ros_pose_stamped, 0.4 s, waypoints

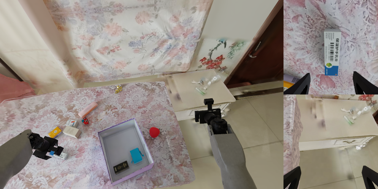R 587 -295 196, 77 -9 -64, 2 -99 16, 89. L 377 599 89, 0 0 -100, -97 23 0, 62. Base. Camera 158 61 936, 60 2 -80, 2 -100 -2
right_pose: {position: {x: 0.5875, y: -0.2954, z: 0.1965}, orientation: {x: 0.903, y: 0.044, z: 0.421, w: 0.069}}
right_gripper: {position: 0.0893}
left_pose: {position: {x: 0.3775, y: 0.5991, z: 0.0891}, orientation: {x: -0.620, y: 0.785, z: 0.000, w: 0.002}}
left_gripper: {position: 0.0619}
base: {forward: 0.0000, left: 0.0000, turn_left: 0.000}

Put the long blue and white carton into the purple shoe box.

right_pose: {position: {x: 0.5874, y: -0.2954, z: 0.1964}, orientation: {x: 0.903, y: 0.044, z: 0.421, w: 0.069}}
left_pose: {position: {x: 0.3778, y: 0.6041, z: 0.0235}, orientation: {x: -0.606, y: 0.795, z: -0.001, w: 0.000}}
left_gripper: {position: 0.0627}
base: {forward: -0.0001, left: 0.0003, turn_left: 0.000}
